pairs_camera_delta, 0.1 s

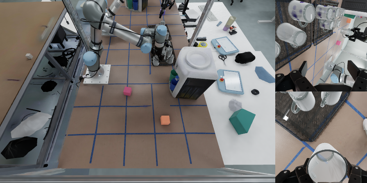R 182 -307 1138, 2 48 88, 64 67 -38, 73. L 268 -863 1354, -29 96 3, 12 7 -99, 87. Camera 1004, -2 -48 -88

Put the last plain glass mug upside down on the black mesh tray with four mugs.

R: position x=-18 y=-9 z=-14 rotation rx=+0.0 ry=+0.0 rz=-0.1 grip=-40 | L: position x=+4 y=+1 z=-21 rotation rx=-12.3 ry=-9.1 rz=+2.8 grip=+1
